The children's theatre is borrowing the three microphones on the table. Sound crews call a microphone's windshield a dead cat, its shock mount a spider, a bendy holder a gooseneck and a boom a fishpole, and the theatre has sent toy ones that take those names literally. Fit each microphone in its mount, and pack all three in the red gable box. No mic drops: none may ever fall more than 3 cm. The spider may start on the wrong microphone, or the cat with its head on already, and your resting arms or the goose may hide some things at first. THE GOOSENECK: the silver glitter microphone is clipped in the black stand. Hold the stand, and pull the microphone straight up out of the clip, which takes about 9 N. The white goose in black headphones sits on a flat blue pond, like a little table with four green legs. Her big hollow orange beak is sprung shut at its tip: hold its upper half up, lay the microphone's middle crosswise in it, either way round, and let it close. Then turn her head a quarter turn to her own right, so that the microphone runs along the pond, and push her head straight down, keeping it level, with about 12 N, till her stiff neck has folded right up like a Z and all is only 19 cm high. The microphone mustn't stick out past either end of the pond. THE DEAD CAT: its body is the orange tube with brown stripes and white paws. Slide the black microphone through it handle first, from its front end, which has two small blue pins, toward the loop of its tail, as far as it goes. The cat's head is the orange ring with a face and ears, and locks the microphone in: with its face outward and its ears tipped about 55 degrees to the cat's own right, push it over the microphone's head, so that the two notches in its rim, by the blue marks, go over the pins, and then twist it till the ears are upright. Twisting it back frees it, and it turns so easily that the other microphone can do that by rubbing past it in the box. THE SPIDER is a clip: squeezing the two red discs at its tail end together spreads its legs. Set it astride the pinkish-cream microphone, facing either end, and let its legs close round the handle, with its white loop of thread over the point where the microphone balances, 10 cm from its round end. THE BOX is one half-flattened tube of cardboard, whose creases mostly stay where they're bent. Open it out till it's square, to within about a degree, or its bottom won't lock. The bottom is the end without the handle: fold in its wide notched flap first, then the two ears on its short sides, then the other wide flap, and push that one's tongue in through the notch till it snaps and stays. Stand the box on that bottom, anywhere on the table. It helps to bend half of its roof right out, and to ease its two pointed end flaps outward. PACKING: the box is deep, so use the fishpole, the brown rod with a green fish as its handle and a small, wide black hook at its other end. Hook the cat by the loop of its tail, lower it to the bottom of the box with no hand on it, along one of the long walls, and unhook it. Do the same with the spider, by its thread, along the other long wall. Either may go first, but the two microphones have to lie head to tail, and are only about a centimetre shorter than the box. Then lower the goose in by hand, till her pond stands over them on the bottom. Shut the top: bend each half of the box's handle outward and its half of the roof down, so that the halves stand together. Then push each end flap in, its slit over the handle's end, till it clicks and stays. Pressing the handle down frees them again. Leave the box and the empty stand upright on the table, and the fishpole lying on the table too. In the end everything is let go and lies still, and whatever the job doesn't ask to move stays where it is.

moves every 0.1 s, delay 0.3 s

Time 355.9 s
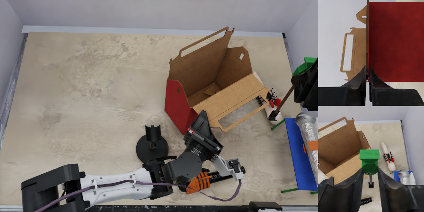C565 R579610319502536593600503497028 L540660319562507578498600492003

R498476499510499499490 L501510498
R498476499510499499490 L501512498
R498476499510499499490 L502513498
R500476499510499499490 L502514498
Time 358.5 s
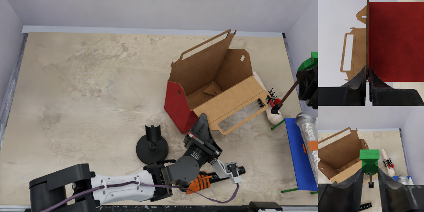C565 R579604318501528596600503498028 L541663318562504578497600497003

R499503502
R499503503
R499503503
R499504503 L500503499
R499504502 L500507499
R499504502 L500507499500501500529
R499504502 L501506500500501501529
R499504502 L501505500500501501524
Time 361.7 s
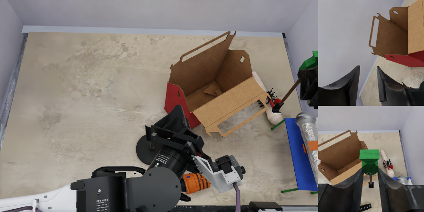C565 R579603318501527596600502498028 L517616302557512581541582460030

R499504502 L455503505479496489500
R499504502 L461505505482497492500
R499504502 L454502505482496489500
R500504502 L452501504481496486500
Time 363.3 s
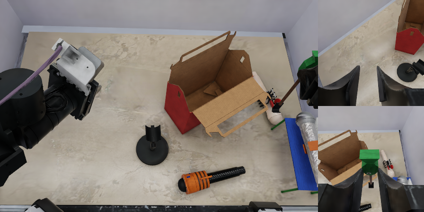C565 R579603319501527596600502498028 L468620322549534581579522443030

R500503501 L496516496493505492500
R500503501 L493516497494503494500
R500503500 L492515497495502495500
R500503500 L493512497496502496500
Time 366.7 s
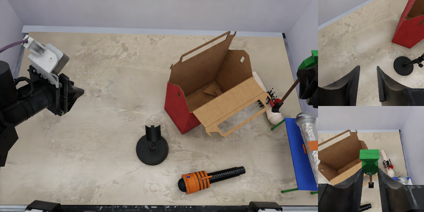C565 R579603319501528596600502498028 L455635327555539574580500440030

L499503497
R486503495501500507490 L499503497
R472505491503500513490 L499503497
R464506489504500516490 L499503497
R464501486506503521490 L500503497
R469496486507506524490 L500502498
R479496491506507521490 L500502498
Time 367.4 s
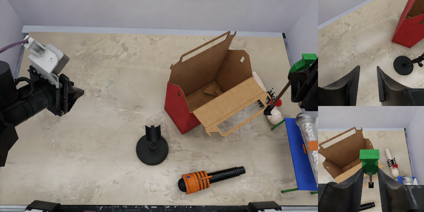C565 R573606317495529596600506503028 L455635327555539574580500440030

R479498490505507524490 L500501499
R478499488505507526490
R470506485503503526490 L500501499
R468511484500501525490 L500501499
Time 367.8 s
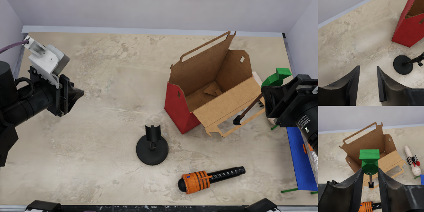C565 R560607311487524596597522508028 L455636326555540573580500440030

R477510489500503522490
R479515491499503517490
R478522492498502511490
R477526490497500506490
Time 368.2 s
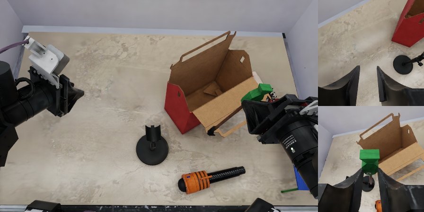C565 R549611304478520595591540513028 L455636326555540573580500440030

R482530489498500500490
R488533489498501495490
R492537488499501491490 L500498501
R497528492500502492490 L500498501
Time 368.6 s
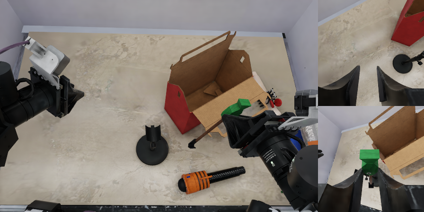C565 R541619299471522593587546516028 L455637326555541573580499440030

R500533491501502488490 L499498501
R503534490503501486490 L500498501
R503534489503501486490 L500498501
R509533493504502484490 L500498501
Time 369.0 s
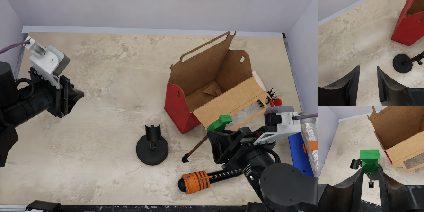C565 R535628295468525591589540521028 L455637326555541573580499440030

R514528498505505485490 L499498501
R517526500505506485490 L499498501
R516522500505505486490 L500498501
R516518501505505487490 L500498501
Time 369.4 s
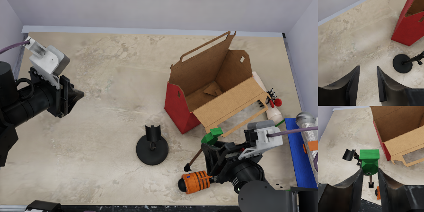C565 R534637290467527590593528526028 L455637326555541573580499440030

R516516502504505488490 L500498501
R515515503504504488490 L499498501
R514514502504504489490 L499498501
R514514502504504488490 L499498501
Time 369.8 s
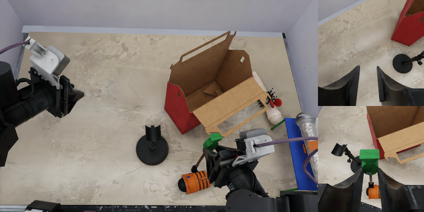C565 R536643289470528591595517526028 L455637326555541573580499440030

R514514502505503488490 L500498501
R513511503504503490490 L500498501
R511509503504503492490 L500498501
R510504502503503494490 L500498501
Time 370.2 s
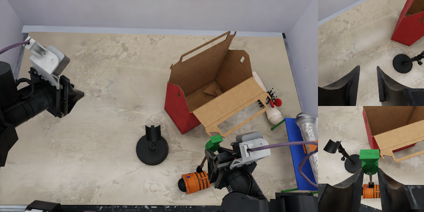C565 R537645289473528592596510525028 L455637326555541573580499440030

R509503502503503495490 L500498501
R509504502503503495490 L500498501
R509503503503503495490
R509503503503503495490
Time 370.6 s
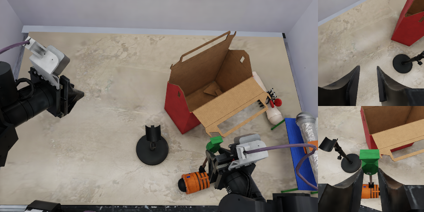C565 R538647289474528592597507525028 L455637326555541573580499440030

R509503503503503495490
R508503503503503495490
R508503503503503495490
R508503503503503495490
R508503503503503495490
R508503503503503495490
R508504502502503496490
R506504501501502496490
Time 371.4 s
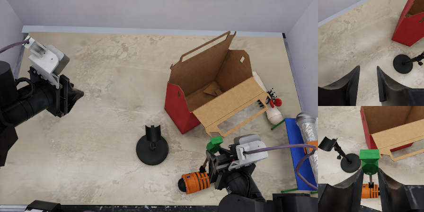C565 R538647289474528592597506525028 L455636326555541573580500440030

R503503501
R501502500
hold
hold
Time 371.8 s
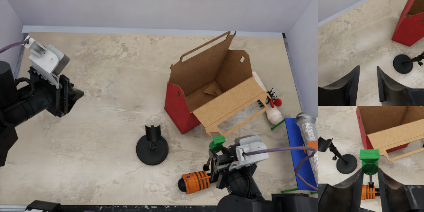C565 R540647290477527593597502523028 L455636326555541573580500440030

hold
hold
hold
hold
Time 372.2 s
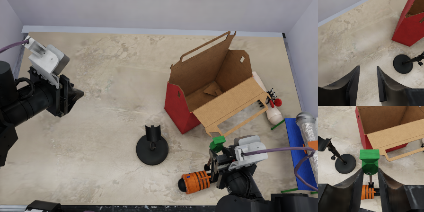C565 R540648290478527593597501523028 L455636326555541573580500440030

hold
hold
hold
R500505501
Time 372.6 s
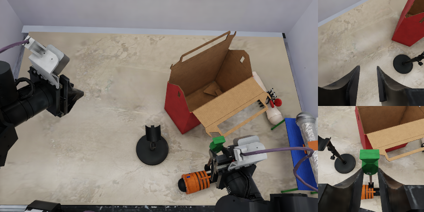C565 R540648290478528594597500523028 L455636326555541573580500440030

R501511502
R501515502
R500514502
R498510501
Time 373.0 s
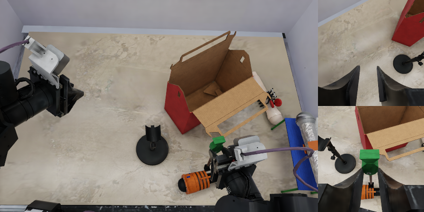C565 R540649290478528594597501523028 L455636326555541573580500440030

R497510501
R498507501
R498506501
R498505501
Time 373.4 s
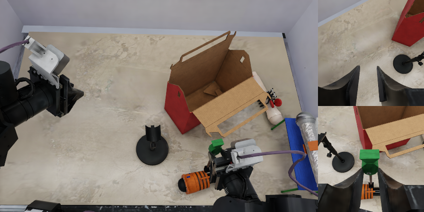C565 R541654290478528594597500523028 L455636326555541573580500440030

R498506501
R499508501
R499508501
R499506501
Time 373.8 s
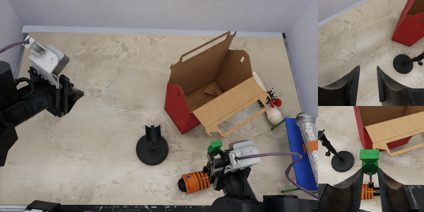C565 R541656290478528594597500523028 L455636326555541573580500440030

R498503501
R498500501
R498499501
hold
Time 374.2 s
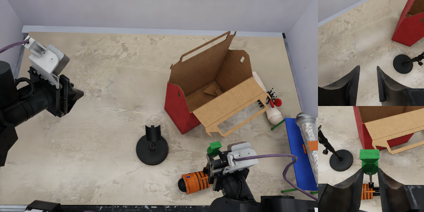C565 R541659290478528594597499523028 L455636326555541573580500440030

hold
hold
R499501501
R500503499
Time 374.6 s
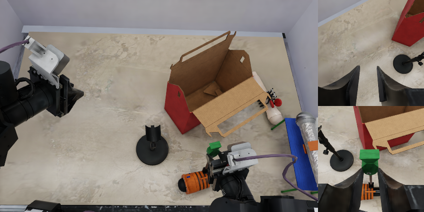C565 R541659290478528594597500523028 L455636326555541573580500440030

R500504498
R500503498
R500502499
R500501499
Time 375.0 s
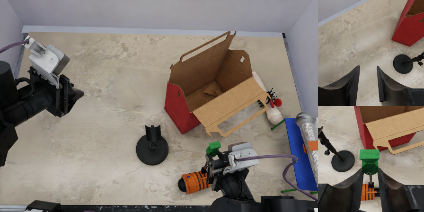C565 R541659290478527594597502523028 L455636326555541573580500440030

hold
hold
hold
hold
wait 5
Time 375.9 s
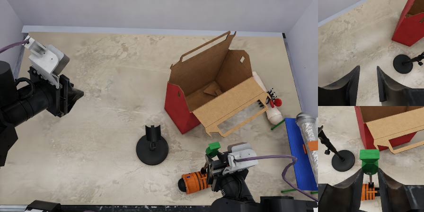C565 R540659290477527593597502523028 L455636326555541573580500440030

hold
R501501497
R502500494
R502500491
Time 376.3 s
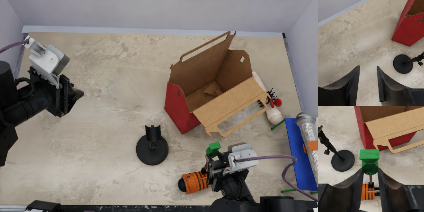C565 R541659290478527594597502523028 L455636326555541573580500440030

R504498491
R505494492
R506491493501502504490
R506491495501502504490
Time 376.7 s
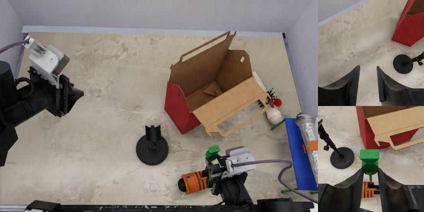C565 R541661287477528593597499525028 L455636326555541573580500440030

R506493495501502503490
R506492495501503503490
R505491497501502503490
R504492499501502503490
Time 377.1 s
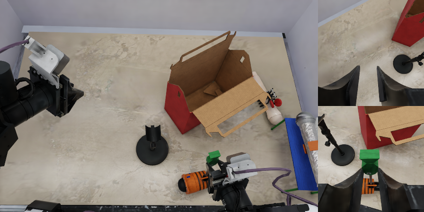C565 R541662284476528593597499525028 L455636326555541573580500440030

R505492502500502503490
R504492502500502502490
R503491502
R502491501
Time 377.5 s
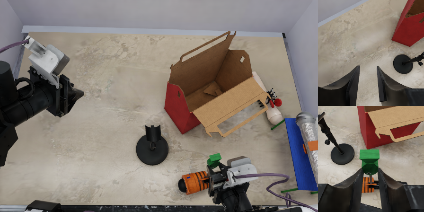C565 R541662283477528593597499524028 L455636326555541573580500440030

R502492501
R501492501
R501492501
R501492501
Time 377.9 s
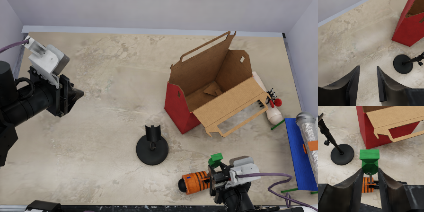C565 R542661283477528593597500524028 L455636326555541573580500440030

R501492501
R501492501
R500492501
R500492501
R500493501
R501495501
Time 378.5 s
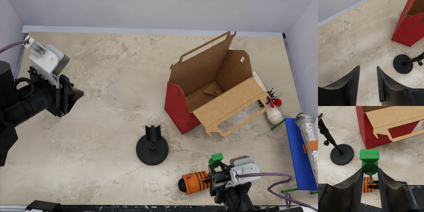C565 R542661283478528593597500523028 L455636326555541573580500440030

R501495501
R501495501
R501495501
R501495501
R501495501
R500496501
R500497501
